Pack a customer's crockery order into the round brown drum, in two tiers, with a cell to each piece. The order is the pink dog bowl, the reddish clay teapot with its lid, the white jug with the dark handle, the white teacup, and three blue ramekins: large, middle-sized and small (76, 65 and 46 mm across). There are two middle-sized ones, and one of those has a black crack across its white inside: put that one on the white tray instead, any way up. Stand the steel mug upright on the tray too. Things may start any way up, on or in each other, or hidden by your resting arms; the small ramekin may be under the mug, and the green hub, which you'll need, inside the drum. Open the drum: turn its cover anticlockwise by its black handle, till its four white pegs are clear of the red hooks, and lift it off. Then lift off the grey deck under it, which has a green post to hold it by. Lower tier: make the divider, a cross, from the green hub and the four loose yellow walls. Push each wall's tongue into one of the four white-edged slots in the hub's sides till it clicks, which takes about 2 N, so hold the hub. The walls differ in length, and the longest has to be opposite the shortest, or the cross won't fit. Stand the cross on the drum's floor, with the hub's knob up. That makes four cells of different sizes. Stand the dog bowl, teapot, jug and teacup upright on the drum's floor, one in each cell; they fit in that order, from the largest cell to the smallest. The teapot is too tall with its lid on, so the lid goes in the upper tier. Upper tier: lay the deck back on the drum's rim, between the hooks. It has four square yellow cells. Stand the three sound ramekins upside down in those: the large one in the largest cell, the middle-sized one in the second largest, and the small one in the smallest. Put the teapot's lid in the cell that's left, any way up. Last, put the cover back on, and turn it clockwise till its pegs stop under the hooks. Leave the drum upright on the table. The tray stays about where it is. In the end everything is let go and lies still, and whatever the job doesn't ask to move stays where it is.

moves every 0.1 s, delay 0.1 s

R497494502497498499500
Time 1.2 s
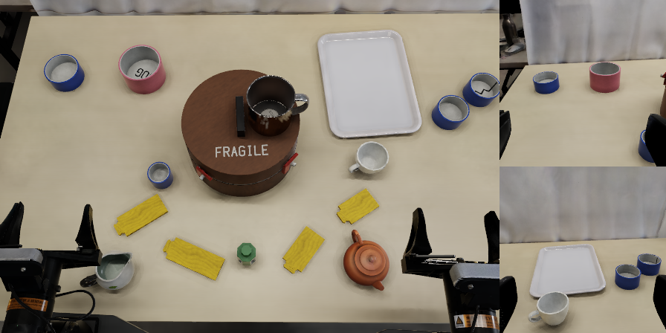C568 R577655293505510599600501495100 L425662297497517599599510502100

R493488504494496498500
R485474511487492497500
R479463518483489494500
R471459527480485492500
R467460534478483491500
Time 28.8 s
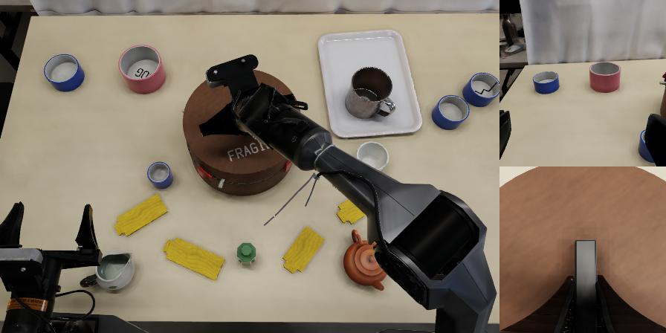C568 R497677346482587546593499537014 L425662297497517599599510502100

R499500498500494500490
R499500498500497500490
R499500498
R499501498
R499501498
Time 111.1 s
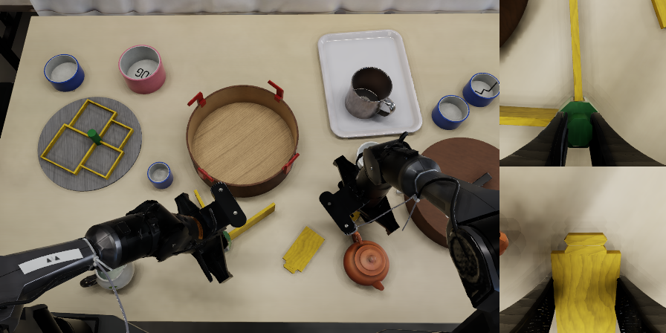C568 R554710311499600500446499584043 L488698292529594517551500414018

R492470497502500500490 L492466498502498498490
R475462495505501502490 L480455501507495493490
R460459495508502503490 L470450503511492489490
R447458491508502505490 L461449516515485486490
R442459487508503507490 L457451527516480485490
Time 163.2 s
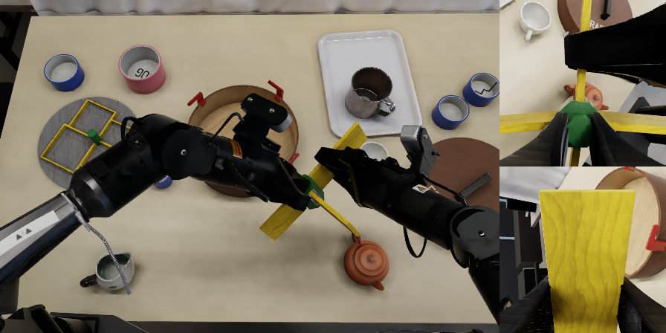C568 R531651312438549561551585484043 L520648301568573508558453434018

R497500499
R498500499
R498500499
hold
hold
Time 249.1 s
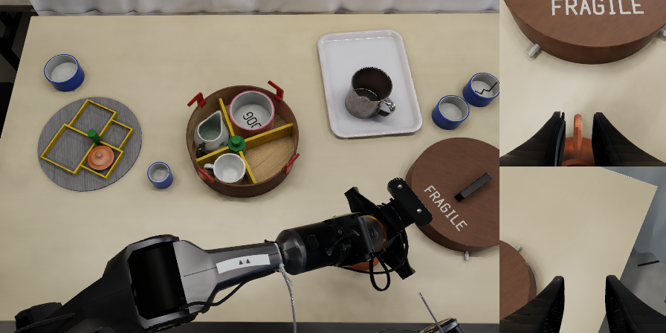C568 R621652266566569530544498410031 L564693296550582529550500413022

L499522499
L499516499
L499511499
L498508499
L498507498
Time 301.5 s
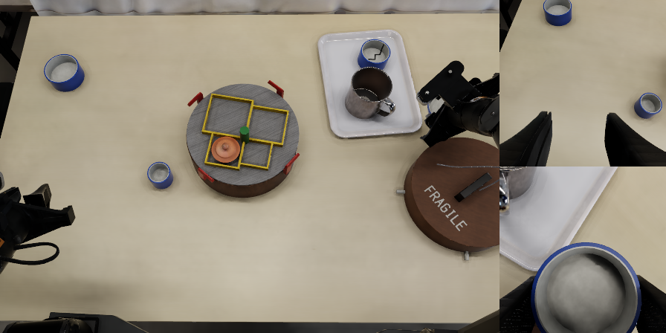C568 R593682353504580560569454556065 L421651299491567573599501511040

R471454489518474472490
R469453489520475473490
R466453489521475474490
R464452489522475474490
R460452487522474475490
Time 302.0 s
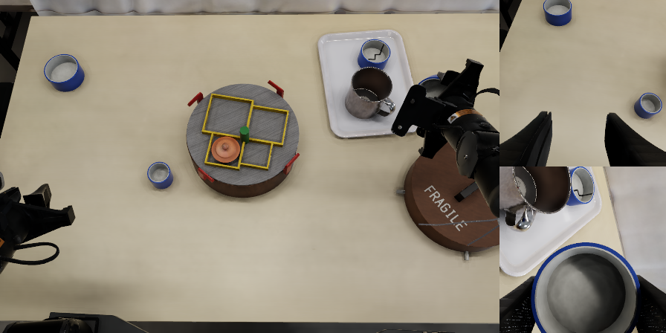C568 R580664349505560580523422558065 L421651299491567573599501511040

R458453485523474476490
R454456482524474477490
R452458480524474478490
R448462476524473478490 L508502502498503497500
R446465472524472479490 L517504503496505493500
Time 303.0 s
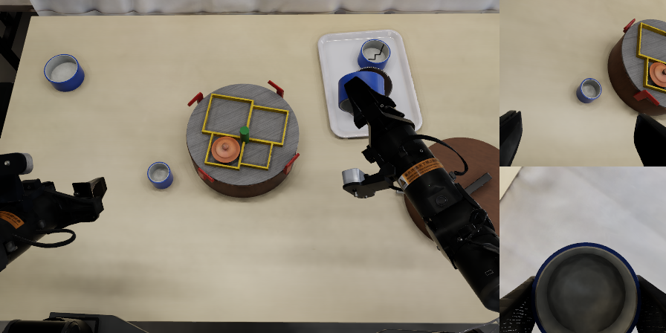C568 R539637331457513589448416487065 L440653302522574564597474497086

R443504444519467484490 L589496490476518464500
R447513440517467486490 L588489485475517464500
R450518437515467487490 L587483482474517465500
R456523436513468489490 L583477480474516466500
R461525435511469490490 L580472479474516466500
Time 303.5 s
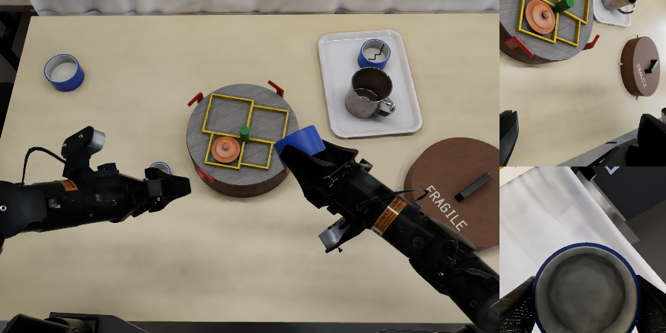C568 R517640310423508564447435445065 L475649299568567530571430494089

R472523447508475492490 L562476483478512473500
R481519459505481494490 L546479486483510479500
R490513476502489497490 L525487490490507488500
R495508487500494498490 L513494493494505494500
R499505493499497499490 L505498494497503497500
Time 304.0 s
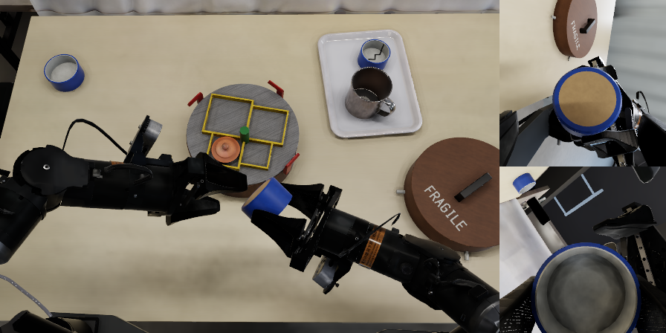C568 R507647294410510541460446426065 L495642295587549508548413507089

R500504495 L503500495498503498500
R500504496 L503500495498503498500
R500503497 L503500495498503499500
R500503497 L502501496498502499500
R500502498 L501501497
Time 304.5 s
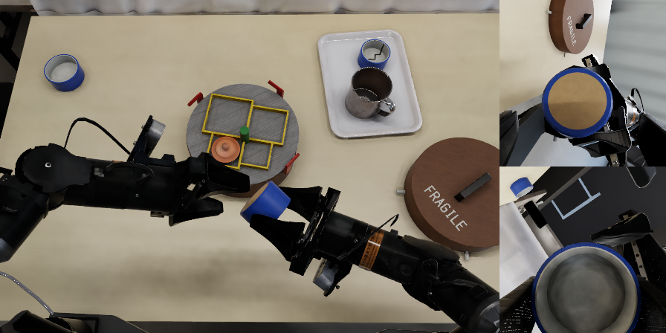C568 R507647292409511540461447425065 L496641294588547506547412507089

hold
hold
hold
hold
L502503500
L504505500
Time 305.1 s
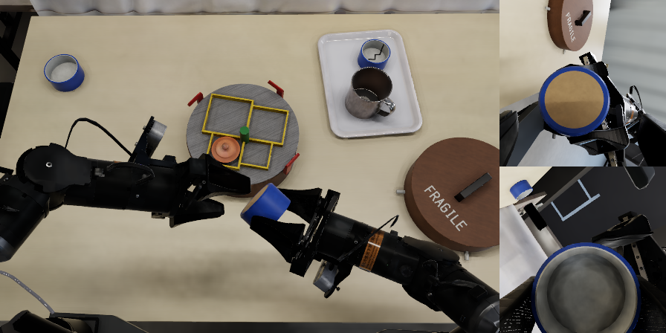C568 R507648292409512539461446425065 L496641294588547505546412508089

L510508500
L514511502501498499500
L518512505501497499500
L520511507501497499500
L518509507
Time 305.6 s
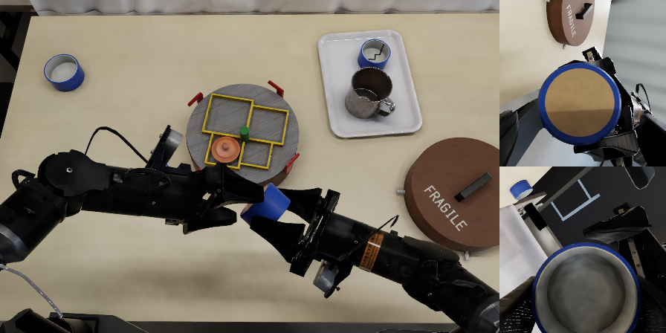C568 R507648292409512539461446425065 L502645292589546502546411508089

L515507506
L510504505
L507503505
L503501505
L501500505
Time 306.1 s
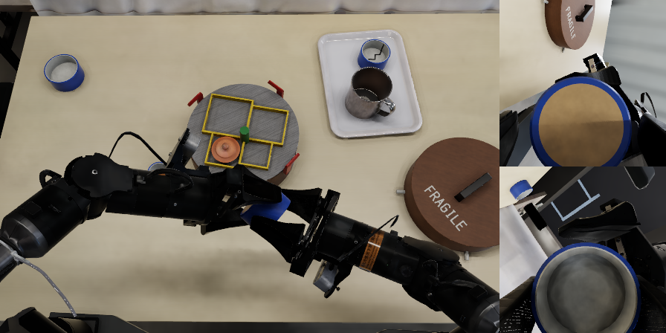C568 R507648292409512539461446425065 L507648293589546503545411509089

L500499504
L500499504
L500499504
L500499504
L500499504
L500499502
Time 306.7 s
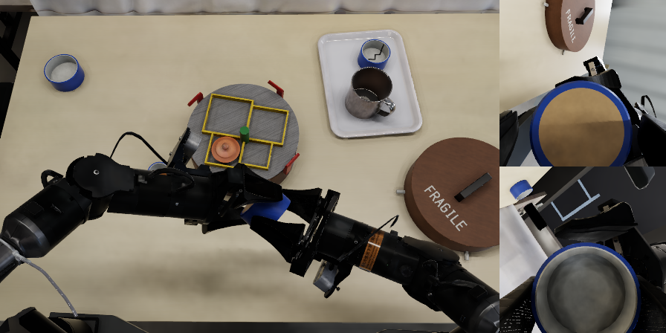C568 R507648292409512539461446425065 L507648293589546504546411509089

L500498501
hold
hold
hold
L500499500501500500466
L500499500500500500466
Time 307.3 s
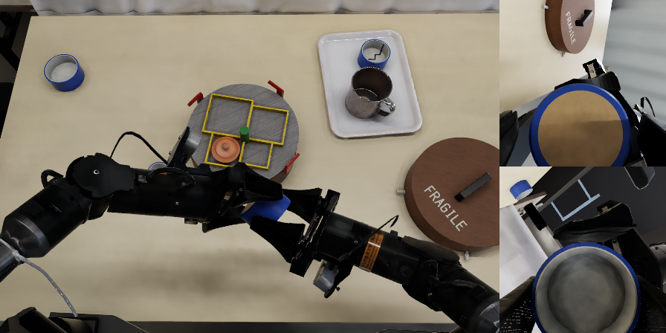C568 R507648292409512539461446425065 L507648294589546505546411508083

L500499500500500500479
L500500500500500500491
L500500500500500500491
L500500500500500500491
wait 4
R500500500500500500514
R500500500500500500510
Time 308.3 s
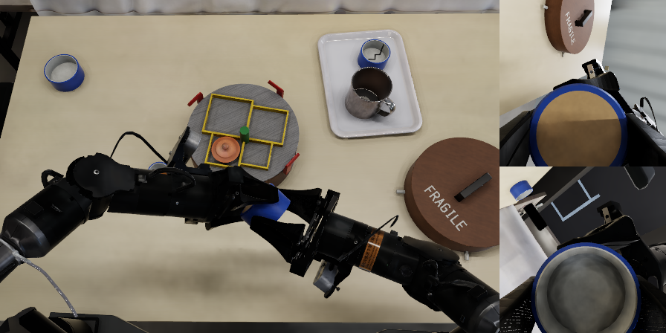C568 R507648292409512539461446425066 L507648294589546505545411508065

R500500500500500500506
hold
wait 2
R506499499
R512498498500501501500
R523496493
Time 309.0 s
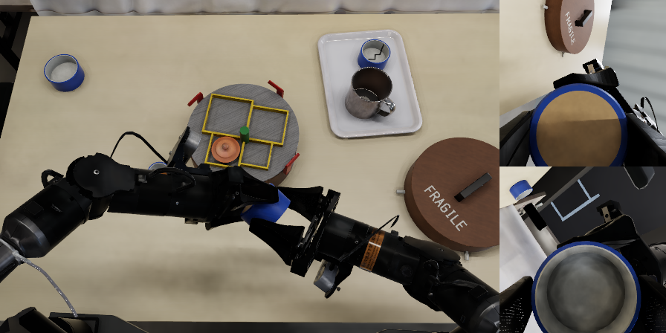C568 R507647292409511539461446425075 L507648294589546505545411508065

R532496488
R534492491498503502500 L500502505503501502490
R533490495495505504500 L501504509506501504490
R532477515489514513500 L502508525515502510490
R532467531485521520500 L503512539522504515490
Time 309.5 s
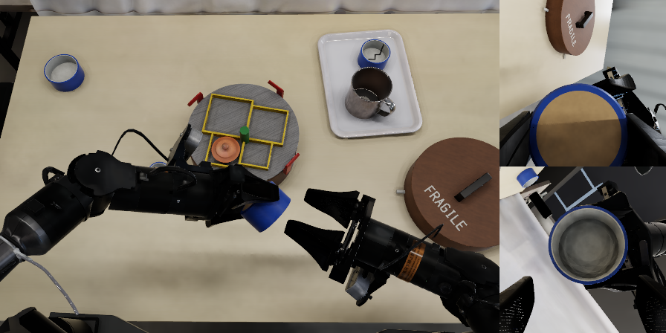C568 R520643290411507545460443429075 L507648295588548506548412505065

R536459542481527527500 L504514553529505519490
R542453548481530532500 L503514560533506521490
R549456548480531535500 L503514563535506522490
R554460545479531536500 L503514565535507523490
R558468539479530537500 L503517565534507524490
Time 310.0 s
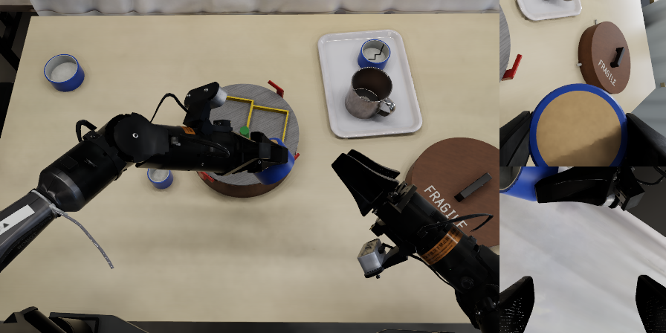C568 R534628305432491573469414460075 L510653316575563522566432468065

R561474534479529538500 L503520565534508524490
R563483528479528538500 L502529561532510525490
R563490523479527539500 L501536558530511527490
R561499516479527539500 L499547546524512526490
R560505511479526540500 L498555536518512525490
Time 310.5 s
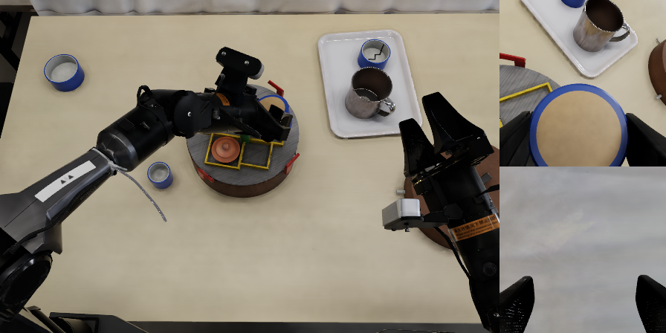C568 R557621317470490595508401492075 L511665340556572541575477438065

R556514505479525540500 L497548521511509518490
R551519499479524540500 L497537512506506513490
R545525493478524540500 L498518506504503506490
R540529488478524540500 L499507503503502503490
R532534481478523540500 L500500503
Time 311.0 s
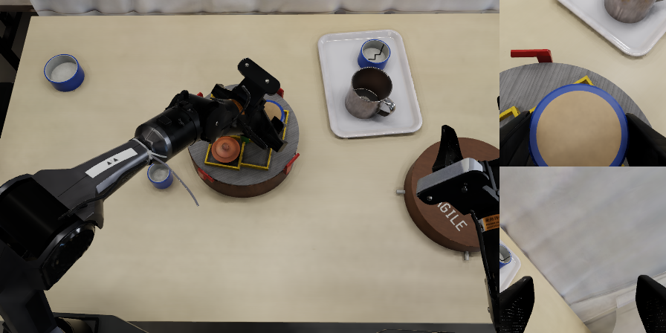C568 R577628317504512599559420507075 L510682347545578544570499429065

R526537476478523540500
R516539470477522540500
R509540467476522539500
R499539462476520538500
R493537459476519537500
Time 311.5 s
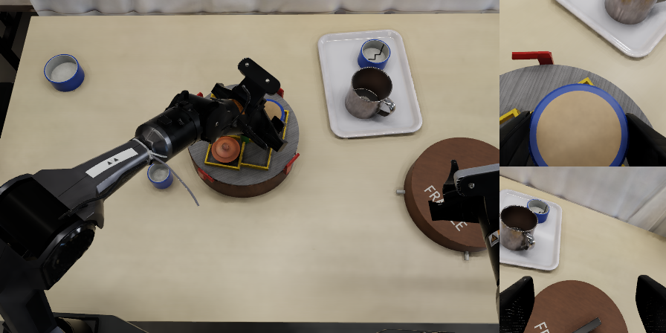C568 R584643306517548586594465501075 L510682347545577544570500429065

R490528465480515530500
R488519472485511523500
R492509484492506512500
R497502491496503505500
R499498496
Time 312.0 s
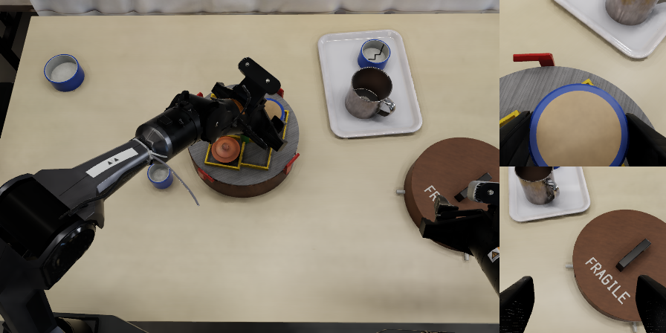C568 R581653295510570571599498488075 L510682348545577545570501429065

R500497498
R500497498
R500497498
R500497499
hold
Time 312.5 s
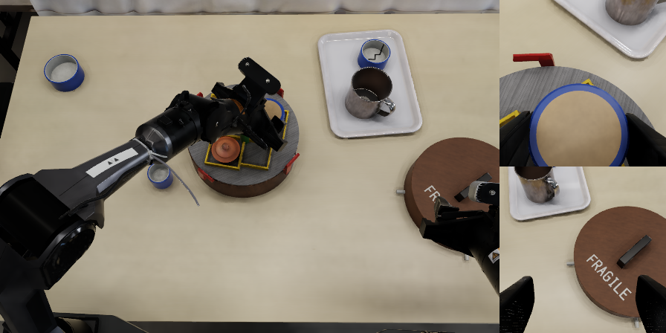C568 R581653295510571570599498488075 L510682348545577545570501429065

hold
hold
hold
L500502499499500501490
L500504500498500501490
L500504500
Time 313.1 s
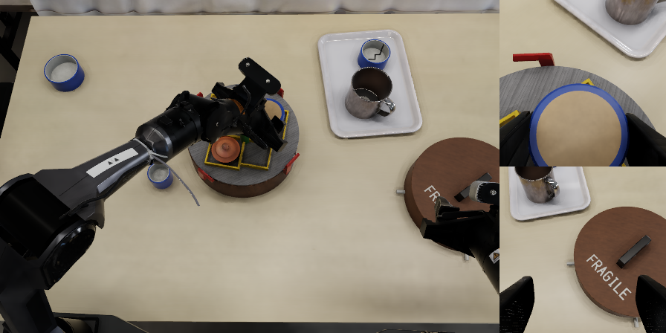C568 R581653295510571570599498488075 L510682347545577545570501428065

hold
hold
L501498500
L501498500
hold
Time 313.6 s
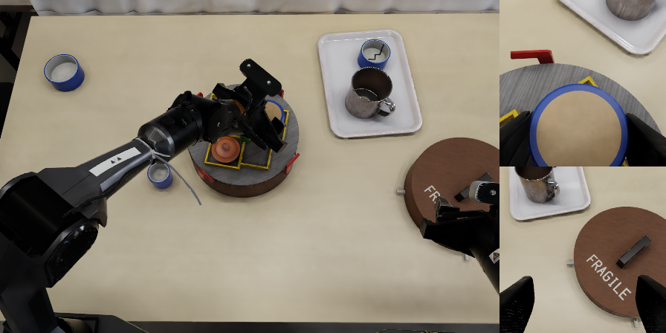C568 R581653295510571570599498488075 L510683348544578544569502428065

hold
hold
hold
hold
L499501501
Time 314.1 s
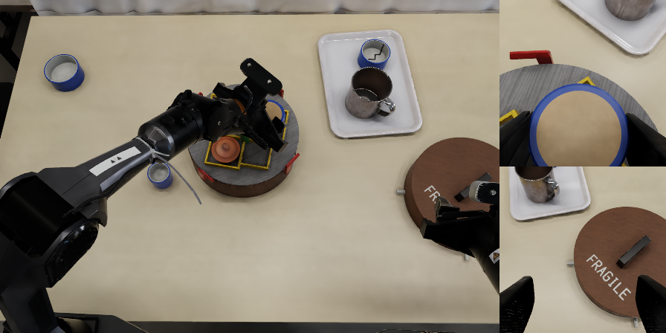C568 R581652295510571570599498488075 L510683347544578544569501428065

L498503501499500500490
L498502501
hold
hold
hold
hold
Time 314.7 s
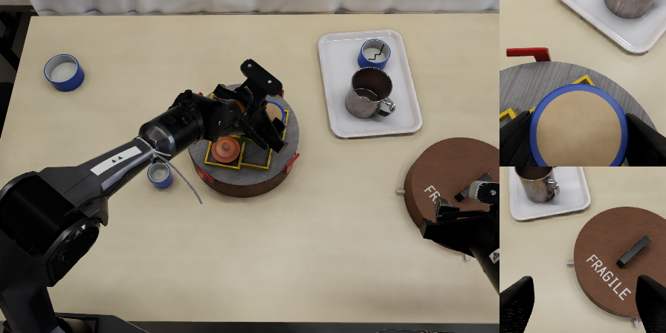C568 R581652295510571570599498488075 L510683347544579543569500428065

L499502501
L499503501
L499503501
L499503501
hold
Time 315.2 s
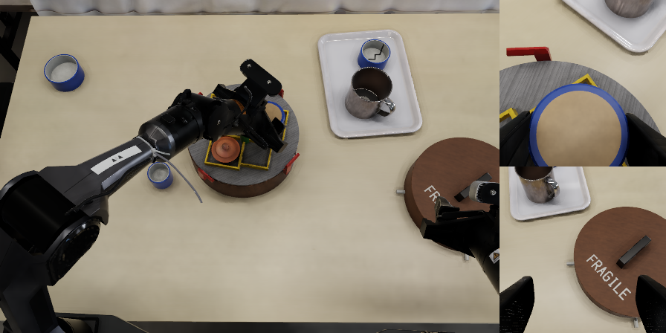C568 R581652295510571570599498488075 L510684347544579542569500428065

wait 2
L500502501
L500504500
L501506500
L501507500
L501506499
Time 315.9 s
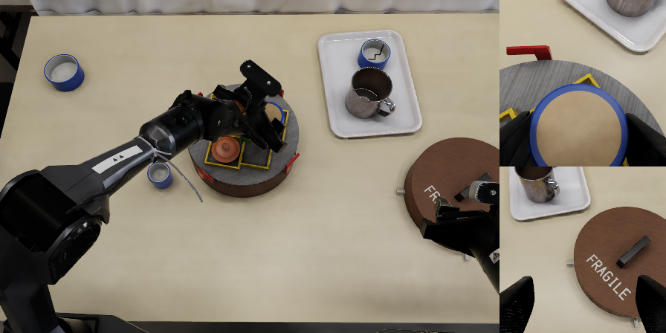C568 R581652295510571570599498488075 L510685348544579543569500428065

L501504499
L501502499
hold
hold
hold
L501501499501500500525
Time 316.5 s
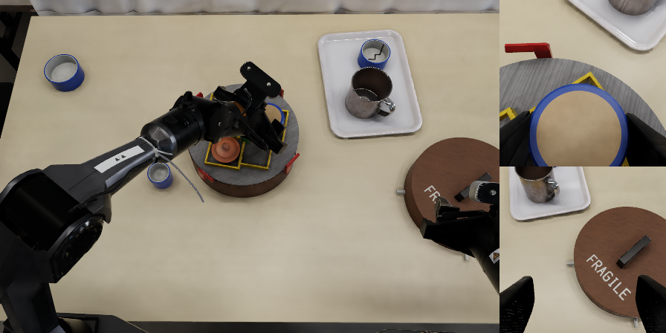C568 R581652295510571570599498488075 L510686348544579543570500428065

L500500499501500500525
L500500499500500500517
hold
hold
hold
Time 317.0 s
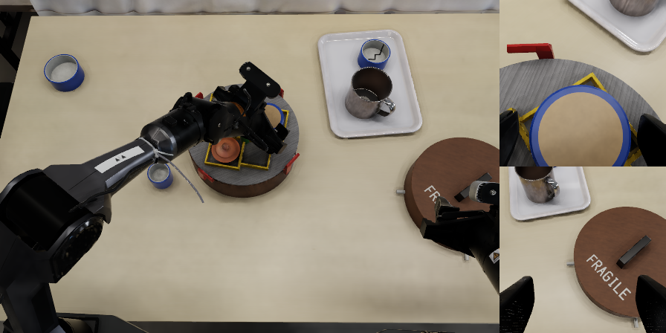C568 R581652295510571570599498488075 L510686348544578544570500428088

hold
L497496497
L493491495
L488482489
L483475485
L472473490500497500500
L461476497501494500500
L443481508501489500512
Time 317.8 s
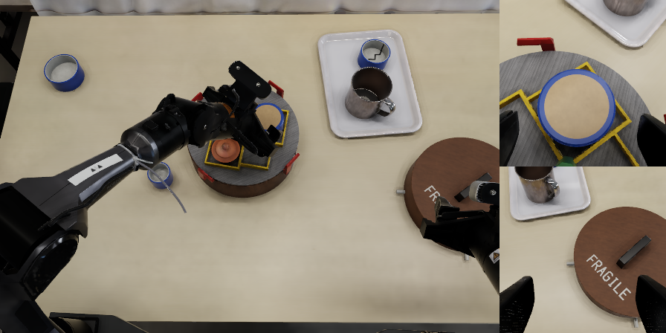C568 R581652295510571570599498488075 L505678344545578544570500429088

L431485515502486499512
L422489520502484499506
L420491521502484499500
L421494522503483499500
L422497523503482499500
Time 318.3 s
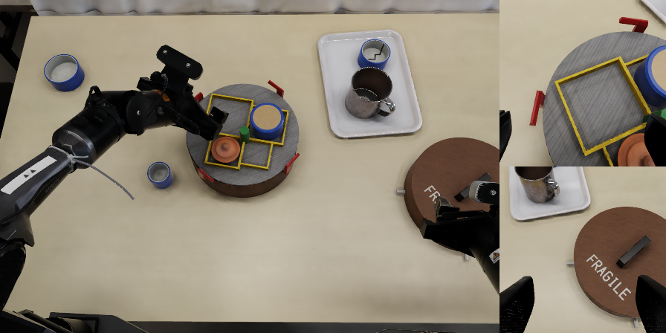C568 R581652295510571570599498488075 L476674350536577553583500444099

L422503524502482499500
L423508526501482500500
L424513528500482500500
L425520529499482500500
L425524530499483500500
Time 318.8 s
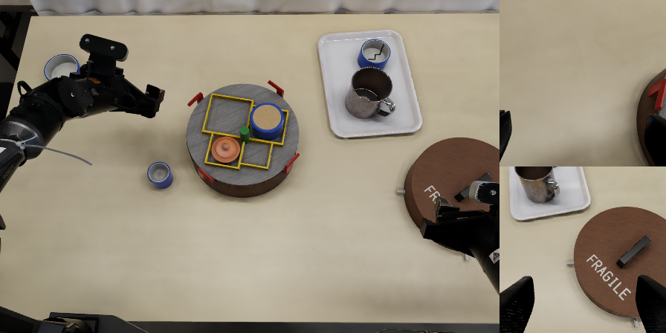C568 R581652295510571570599498488075 L445676360522577560594499467099

L426524531500484501500
L426523532501485501500
L425523531501485501500
L426522529502486501500
L426522527502487501500
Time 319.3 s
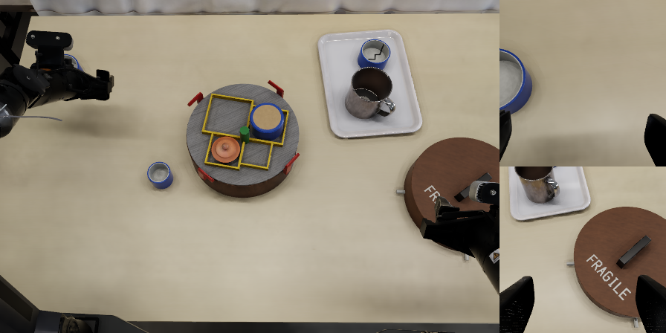C568 R581652295510571570599498488075 L416687372508578562599499488099

L441517521502490501500
L454512515502492501500
L474506509502495501500
L488502506
L494500504
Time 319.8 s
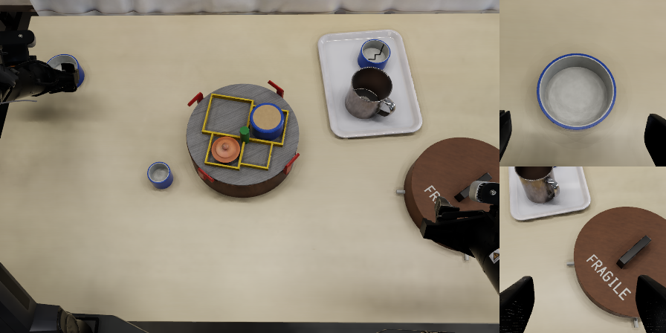C568 R581652295510571570599498488075 L397693378500577564600500500099

L495499503
L496499503
L497499502
L498500501
hold
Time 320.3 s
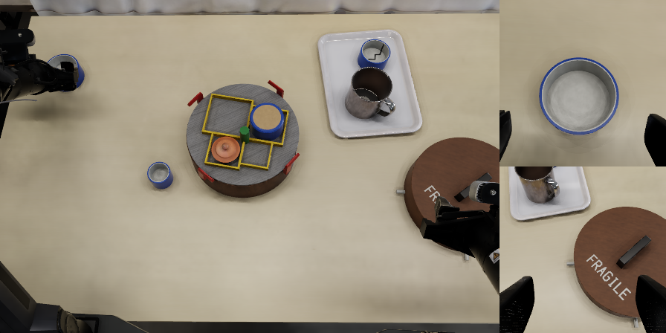C568 R581652295510571570599498488075 L396693379499576565600501500099

hold
hold
hold
L500503503
L502506505
L502514510
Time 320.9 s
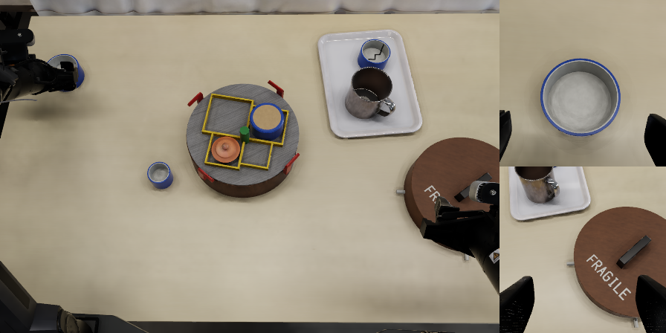C568 R581652295510571570599498488075 L396694380499576565600501501099

L502520513
L503523516
L505524518500502499500
L505520517
L505517515
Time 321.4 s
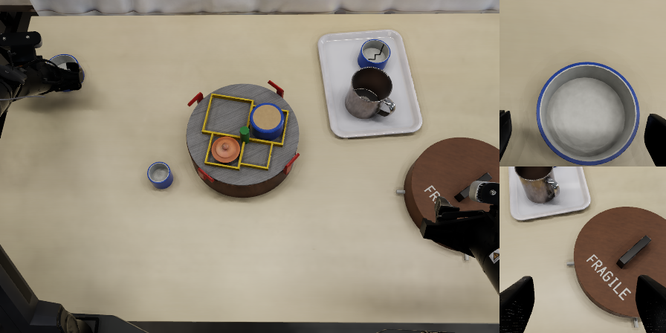C568 R581652295510571570599498488075 L395702385499576564600500502099

L505511511
L506506507
L506502504
L506500502
L505500502
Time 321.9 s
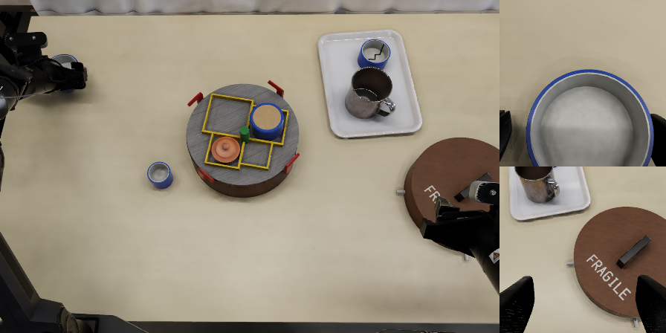C568 R581652295510571570599498488075 L395706388500576565600500501099

L505500502
L505500501
L503500500
hold
hold
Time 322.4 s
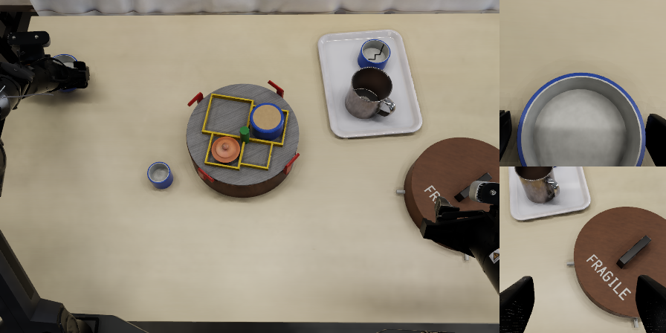C568 R581652295510571570599498488075 L396706389500576565600500500099

L500500499500500500467
L500500499500500500467
L500500499500500500480
L500500499500500500491
L500500499500499500491
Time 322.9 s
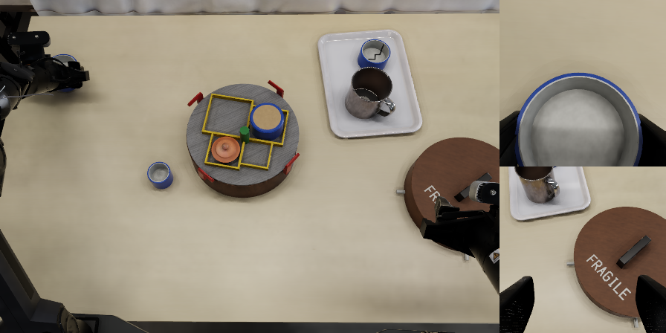C568 R581652295510571570599498488075 L396706389500576565600500500076

L500500499500499500491
hold
hold
hold
hold
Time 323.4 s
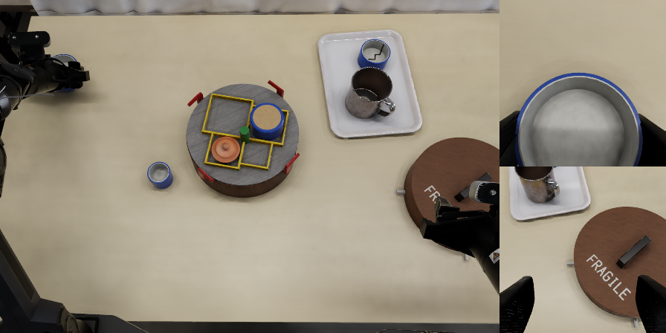C568 R581652295510571570599498488075 L396706389500576565600500500076

R493500504500501506500 L500495500
R486499509499502512500 L501489500
R471497519497505524525 L505480497499501498490
R458495527495507534525 L511471495499501497490
R448493531493510541513 L528468486498500491490
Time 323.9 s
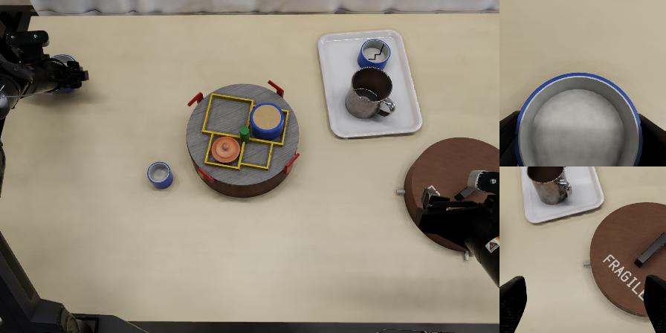C568 R576652298501573568598512485092 L396704387500577564600500501076

R444492532491512544500 L542470477496498485490
R443491532488514544500 L556473469495497480490
R443491532486514544500 L562475465495497477490
R443491532483515542500 L565473464495496476490
R443491531481515541500 L565470465495496476490
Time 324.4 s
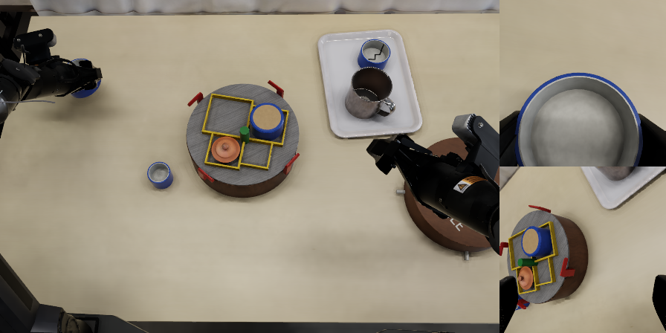C568 R554650311467574559572560464099 L414694376514580559598479506076

R443493530479516540500 L565467466495496475490
R444494529477516539500 L564466467496496474490
R444495528475516537500 L565465468495496473490
R445496528473516536500 L566465469495497472490
R446498527471516535500 L568464470493498470490
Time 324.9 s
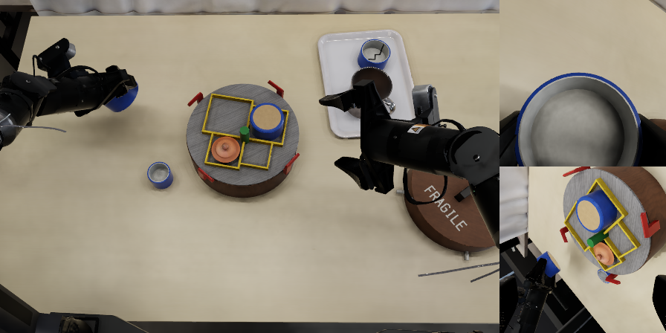C568 R531649324441566546524569432099 L439682362535576555585450515076

R446500526470517534500 L569464471492499469490
R448502525469517531500 L570464473490499467490
R449503524468516530500 L571464475488499466490
R460503519474513523500 L572465478485501465490
R470503513480510518500 L573465480483502464490
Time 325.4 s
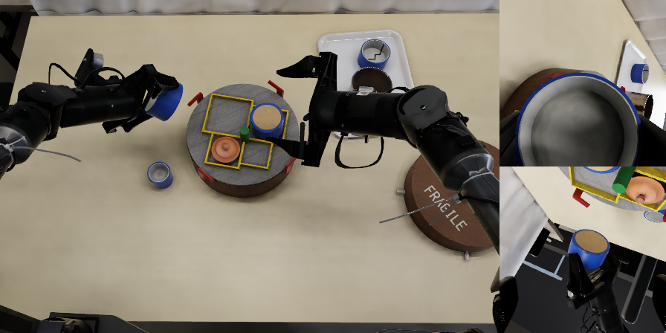C568 R511650335424553537481537409099 L465671351561563547558423527076

R484500507489506510500 L570466482481503464490
R492499503494503505500 L568467486480503464490
R497498501498501502500 L553473491483503471490
R498498500 L540478494487503478490
L523484498493503486490
